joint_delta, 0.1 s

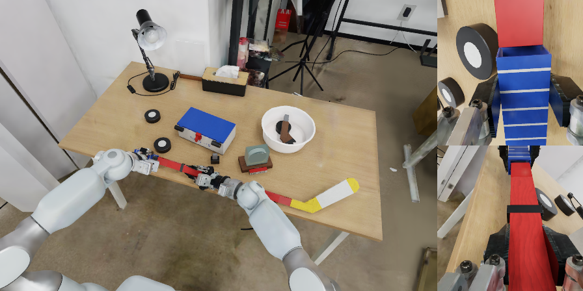R joints -105 -57 76 94 84 24 -23, 545 100 43, 27 93 -23, 76 -6 65, 28. L joints 67 63 -47 -97 -60 19 48, 558 267 42, 64 6 -77, -77 7 -64, 35. Camera 30 -184 952, 58 17 -79, 28 -96 0

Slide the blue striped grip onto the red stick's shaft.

R500500500500500500500472 L502505494501495505499465
